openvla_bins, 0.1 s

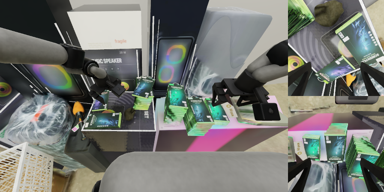R 296 27 392, 0 62 78, -100 0 0, 89. L -166 3 538, 7 65 75, -56 65 -51, 89. Base. Camera 520, 0 -70 -72

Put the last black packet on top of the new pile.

128 128 128 128 128 128 252 136 115 128 131 144 143 255 128 128 128
